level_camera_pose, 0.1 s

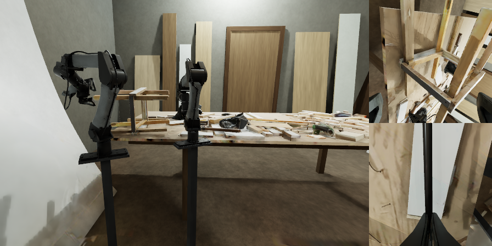R 23 246 1193, 11 99 1, 3 0 -100, 6. L -500 69 1018, 15 60 78, -18 -76 62, 98. Camera 333, 0 20 98, 100 -1 0
R506561548511599501503500400006 L375517505515560578482424562098

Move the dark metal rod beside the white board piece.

R507566547510600500502499400000 L375517505515560579482424562098
